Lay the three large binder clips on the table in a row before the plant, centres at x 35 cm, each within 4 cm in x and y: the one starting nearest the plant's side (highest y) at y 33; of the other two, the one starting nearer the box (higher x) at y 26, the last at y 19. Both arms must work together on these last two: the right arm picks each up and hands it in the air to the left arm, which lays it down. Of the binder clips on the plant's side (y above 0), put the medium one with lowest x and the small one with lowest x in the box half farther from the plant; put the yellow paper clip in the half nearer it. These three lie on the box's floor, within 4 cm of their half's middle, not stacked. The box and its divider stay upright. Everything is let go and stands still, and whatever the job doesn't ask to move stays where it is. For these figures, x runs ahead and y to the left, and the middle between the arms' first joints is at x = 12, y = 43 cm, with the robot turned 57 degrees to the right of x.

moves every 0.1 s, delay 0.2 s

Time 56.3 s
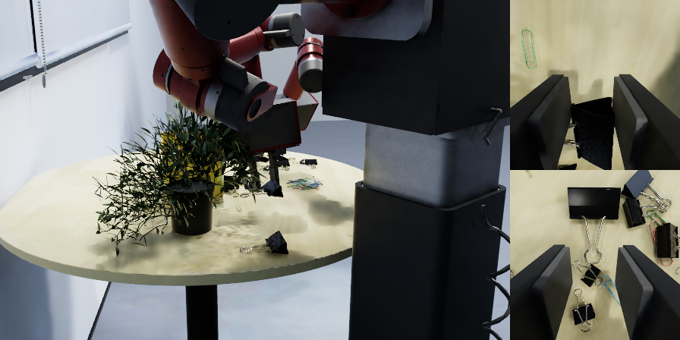C516 R506591609468585542580500560029e594541566 L506590537514599499595487528026e476527474

L500521497
L501513500
L501505500
L500501500500500500514e507505498
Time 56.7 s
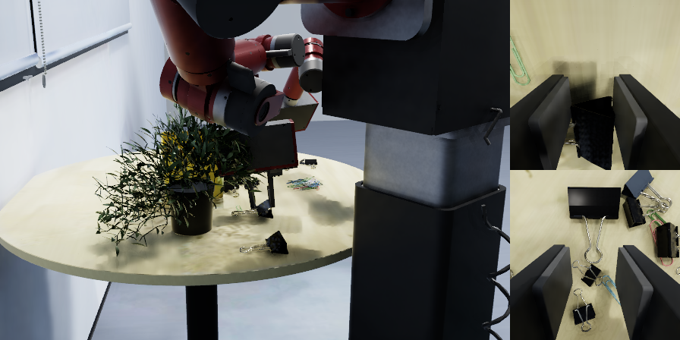C516 R506591609468585542580500560029e594541566 L504599534511599495599489507026e478530473

L500500500500500500509e506505498
L504500499
hold
hold
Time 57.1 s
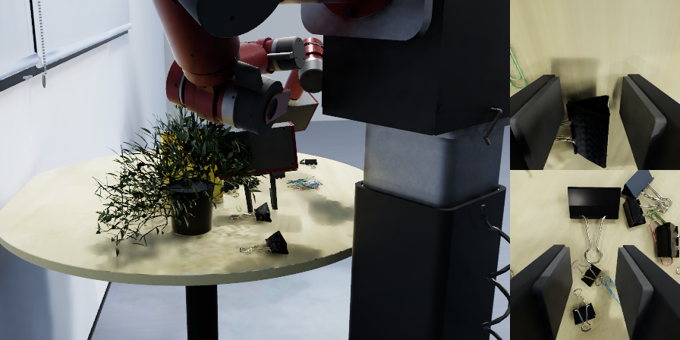C516 R506591609468585542580500560029e594541566 L504600534511599495599489507037e480531473

hold
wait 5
R498504502 L500495500
R496508504 L500490500
R494514508 L500481501
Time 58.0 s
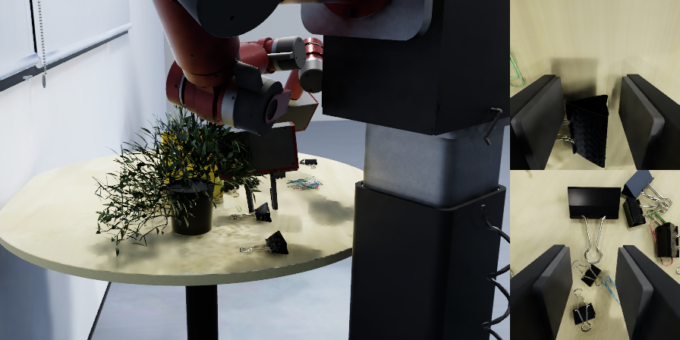C516 R506591609468585542580500560029e594541566 L504600534511599495599489507036e480531473

R492519511500501500500 L500473501
R493514508 L500478501
R495508504 L500486501
R498504503 L500493501
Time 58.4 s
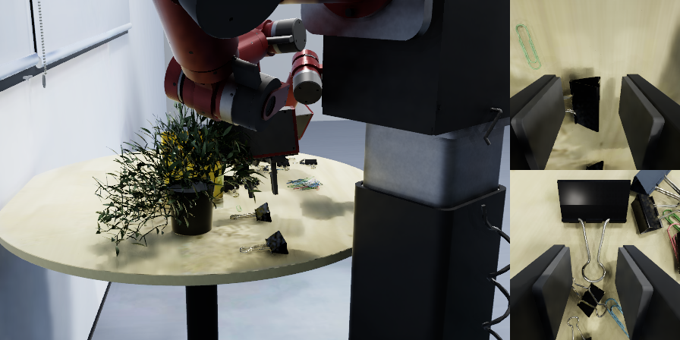C516 R504597612468585542580501560029e592539565 L504592534511599494599489507036e479530473

R500502502 L500498501
R500500501500500500479
R500500500500500499479
R499500500500500500489
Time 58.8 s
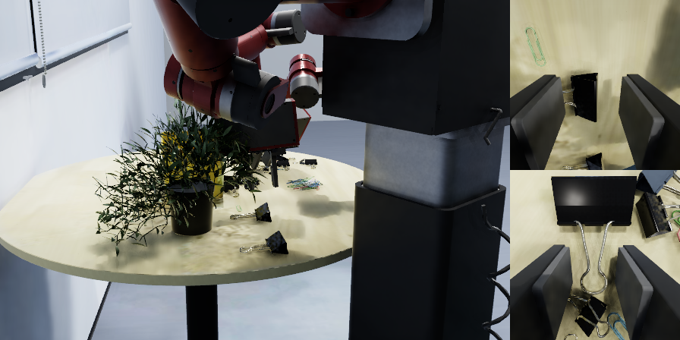C516 R503600614468585542581500559024e590538564 L504589534511599495599489506036e479529474

R499499500501500500489
R500500500501500500489
R500497500
R500493500
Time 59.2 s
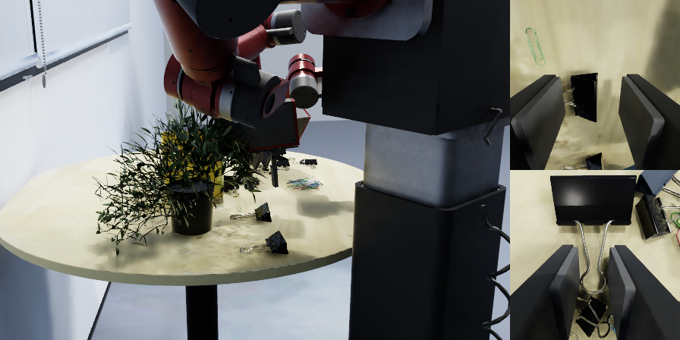C516 R502599614469585543581500559019e590538564 L504589534511599495599489507036e479529474

R500487500
R500482501
R499485501
R499489501
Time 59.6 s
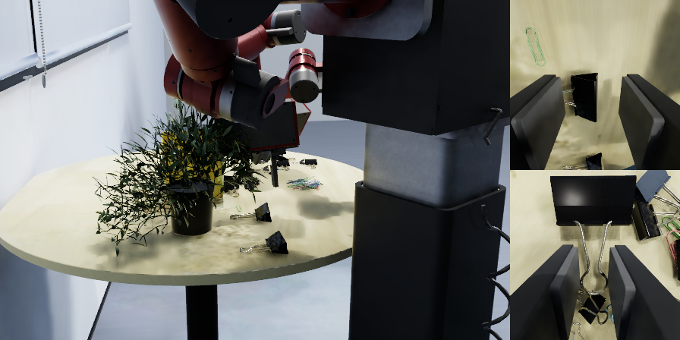C516 R503597613469585543581500559019e590538565 L504589534511599495599489507036e479529474

R499495500
hold
hold
hold
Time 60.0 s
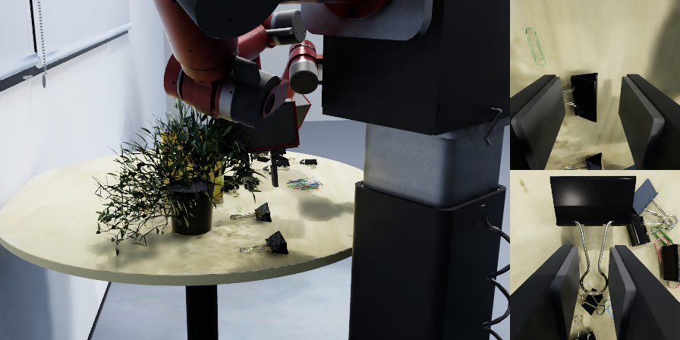C516 R503592614469585543581500559019e590537566 L504589534511599495599489507036e479529474

L499498500500495500533
L499496501500489500533
L499492502499478501517
L499488502498469501500
L499486502498465501500
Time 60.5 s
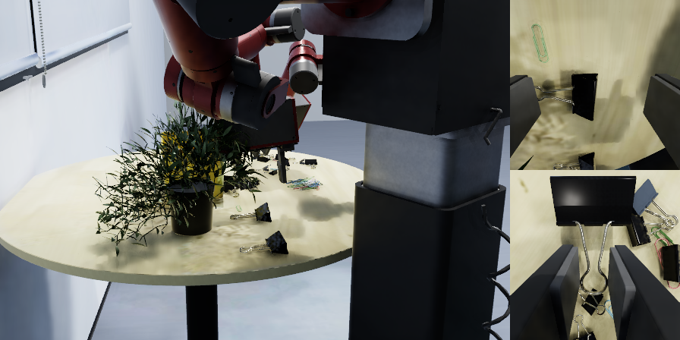C516 R502592614469585543581500559019e590537566 L504588535512599496598489515069e479529473

L499486503499464501500
R500494492500495500490 L500487504499464501500
R500489484500490500490 L500488503498464502500
R501479468500481499490 L500488504499464503500e502495503
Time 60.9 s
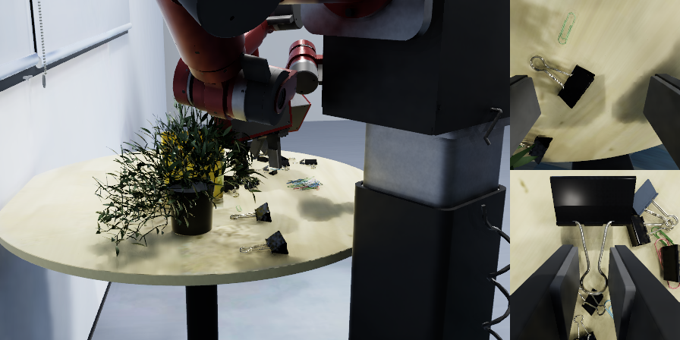C516 R502592614469585543581500559019e590537566 L503582536510599499577493563069e482530473

R502470454501473499490 L500489504499464503500e499494504
R503473446500472501490 L496490504499466504500
R506480442500473501490 L499490504499467503500
R510492439501476501490e517518489 L501493503499476502500
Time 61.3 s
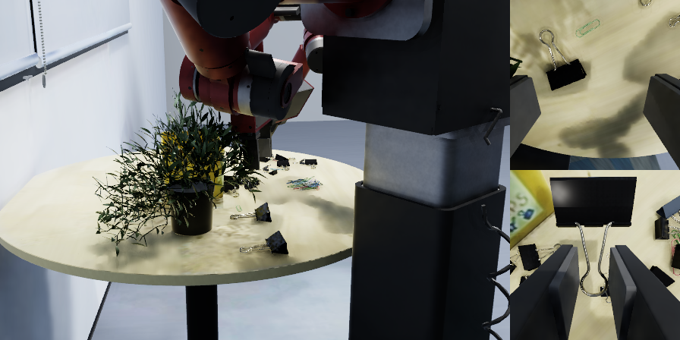C516 R502581597457585531556498583019e597543567 L502577537505600502524497597069e484529474

R513502437500478502490 L502496502499486501500e495492504
R515508434499479501490 L501498501500494500500e488494503
R517510434500480501490 L496499501
R516510436500481502490e518510499
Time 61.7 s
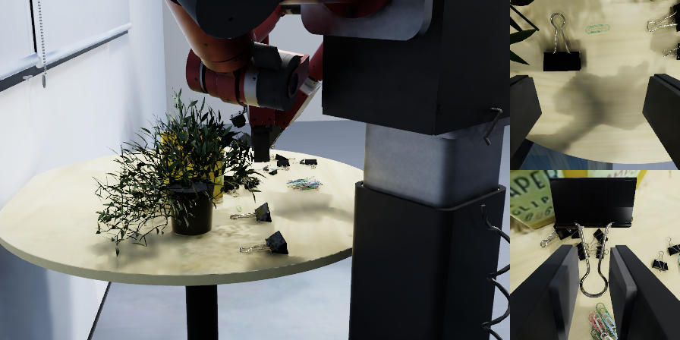C516 R506578570447583514524499597020e604550563 L503574538503600501493499600068e486526476

R515511439500482501490e515505505
R512509460501488500490
R508505473500492500490 Le491496502
R504502487500496500490e502498508 Le491496502
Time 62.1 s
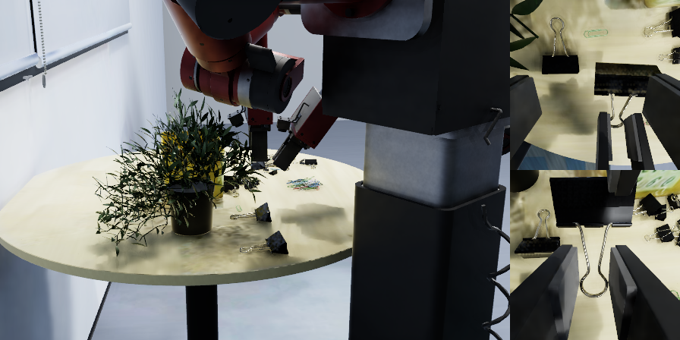C516 R512582544443582499497499600020e610554561 L502574539502600502493498600067e484526476

R501501497e500496510 L497500500
R500500503
hold
hold
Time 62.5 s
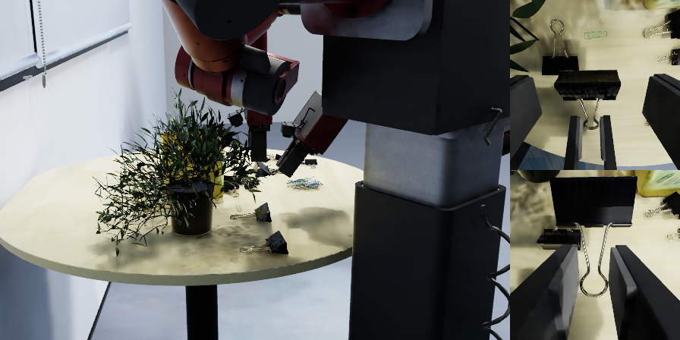C516 R513583539443582497492499600020e611554562 L502574539502600502493498600067e483525476

hold
hold
hold
hold
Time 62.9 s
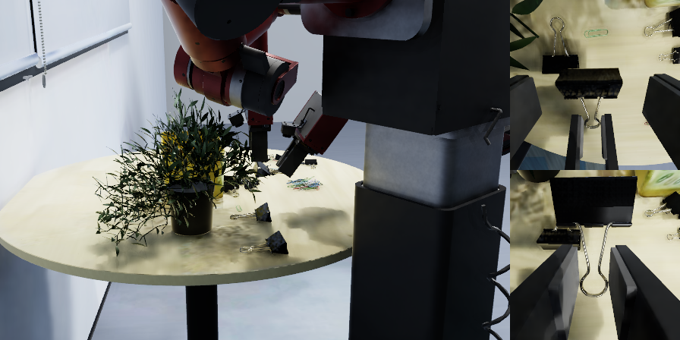C516 R513583539443582497492499600020e611554562 L502574539502600502493498600067e482525476

L500504500
L501509500
L501516498499499501500
L501520498
L501514498
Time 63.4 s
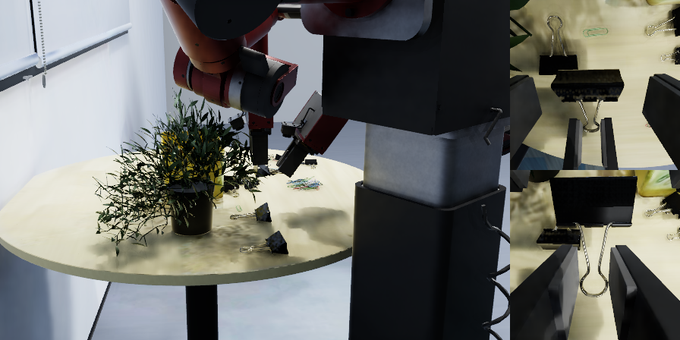C516 R513583539443582497492499600020e611554562 L502576539502600502493498600067e482526476

L500508499
L500504500500500500470
L500501499500500500470
L500500499500500500486
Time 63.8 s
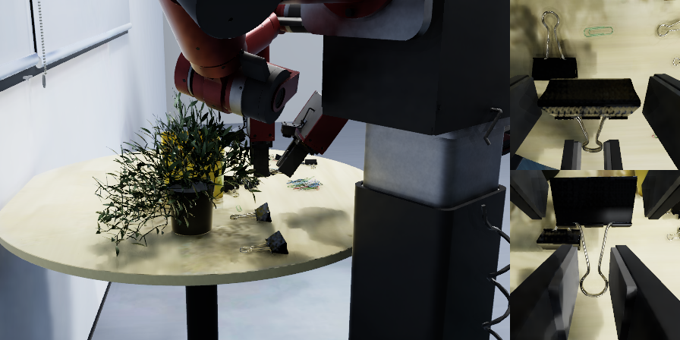C516 R513583539443582497492499600020e611554562 L502582538501600501492499600060e483528475

L500500500500500500488
L500500500500500500488
L500500500500500500488
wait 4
R500500500500500500514
R500500500500500500510
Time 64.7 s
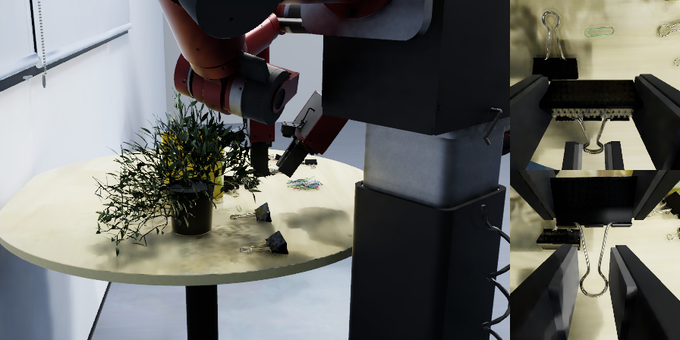C516 R513583539443582497492499600020e611554562 L502582538501600501491499600050e483528475

hold
hold
hold
hold
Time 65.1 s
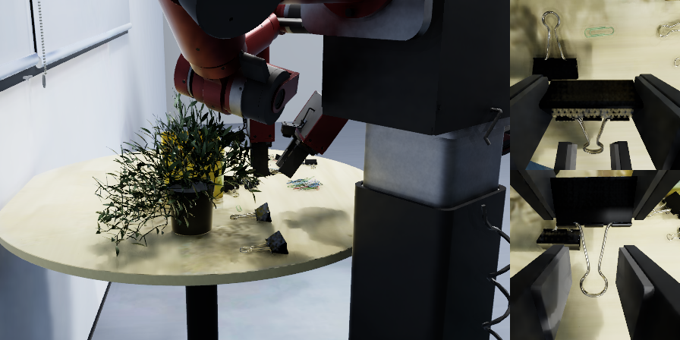C516 R513583539443582497492499600030e611554562 L502582538501600501491499600050e483528475

hold
R509496501
R518493502
R523493525499511498500e513499516 L504503491
R525493548499522496500e512498517 L507506482
R523493559500525496500 L514514463498501500490
R522495560499527496500 L520520447497502499490
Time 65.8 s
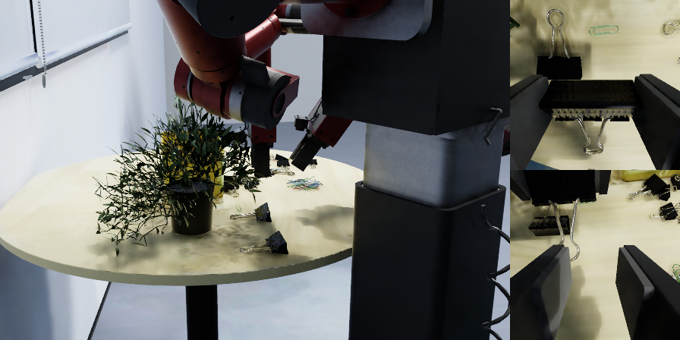C516 R521580547445584502504500600030e615554566 L503582536501600502491499600050e483531472

R515496544499520497500 L517522444
R509497527499512498500 L509521445e513543456
R504499513500505499500 L484519464500498497490e504534461
R501500503e500503495 L465517481501495495490
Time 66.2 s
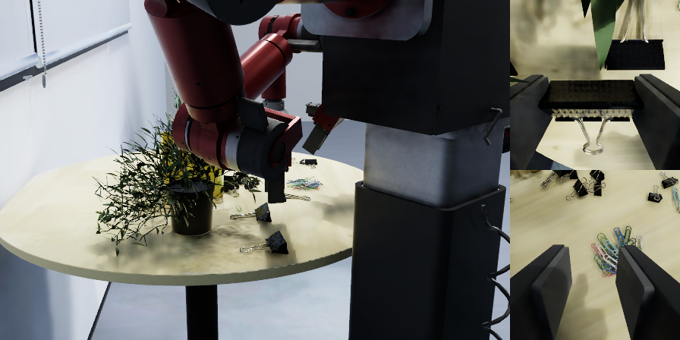C516 R529578566453586518534500594030e617554569 L509588518501600499493501600050e483545462

Re500503494 L473519492501496498490
L491523497
L498515498e514506492
L499506498e519504495
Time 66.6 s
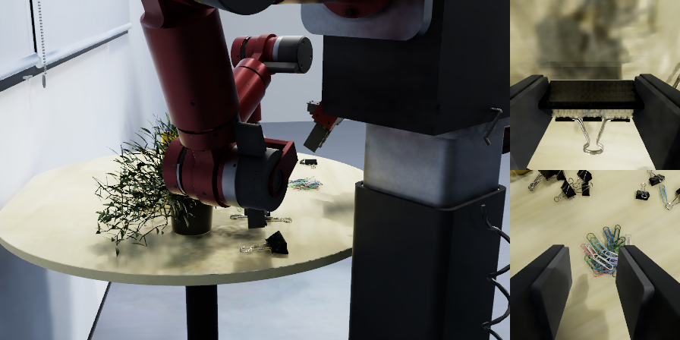C516 R530578570454587520539499592030e617554568 L500597508505600501489499599050e482556449

L504502500500500499514
L501501500500500500510
hold
hold
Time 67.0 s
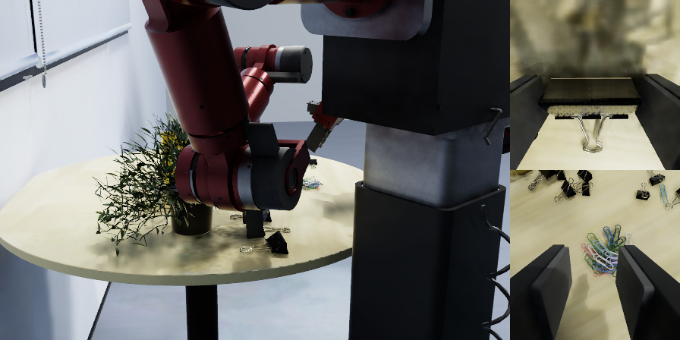C516 R530578570454587520538499592030e617554568 L499600508505600501489500599059e485557447

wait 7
L500494500
L501488500
L502479505501501500500
L504472509502503499500e511490515
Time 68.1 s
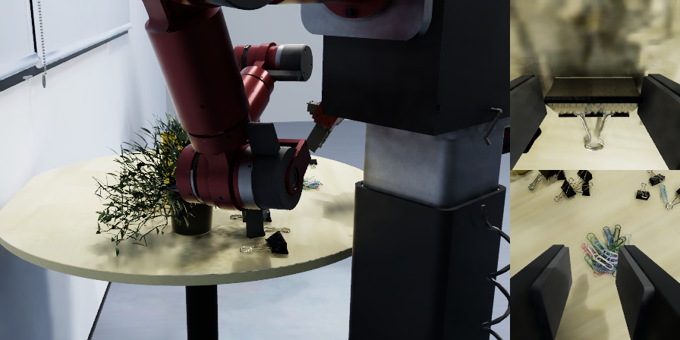C516 R530578570454587520538499592030e617554568 L499599507505600500489500599061e486557448

L511476527505508498500e510485521
L518484542507512497500
L518488547507513498500
L518489547507513498500
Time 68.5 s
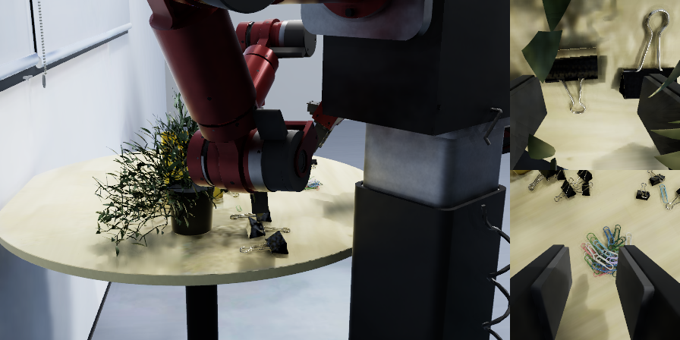C516 R530578570454587520538499592030e617554568 L503590515507600505498495600061e489552454

L513492534505509498500
L507494521503506499500
L503497510502503500500
L500498503
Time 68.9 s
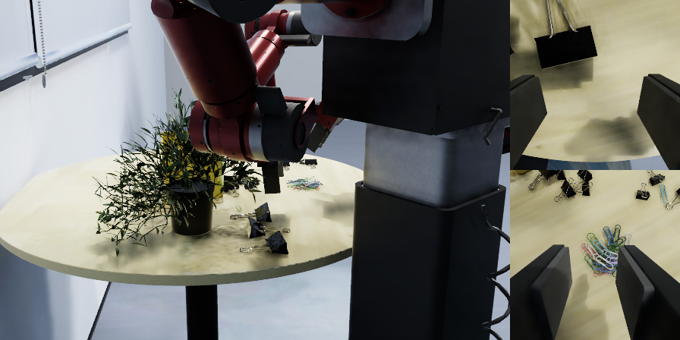C516 R530578570454587520538499592030e617554568 L510586532512599512513487598061e489544463

hold
hold
hold
hold
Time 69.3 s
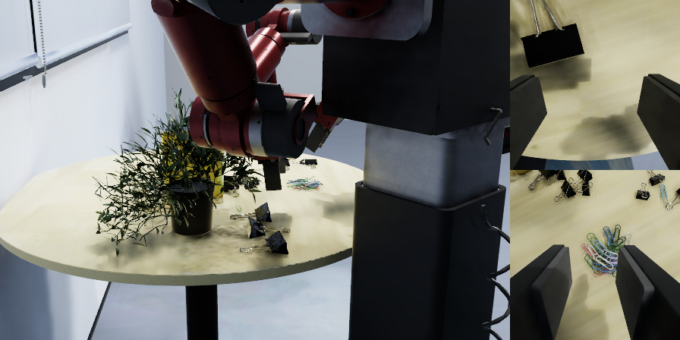C516 R530578570454587520538499592030e617554568 L510586533512599513515486598061e489543464

hold
hold
hold
hold
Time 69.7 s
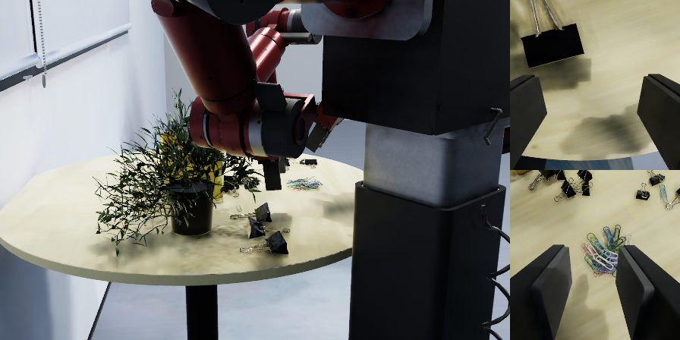C516 R530578570454587520538499592030e617554568 L510585533512599513515486598061e489543464

hold
hold
hold
hold
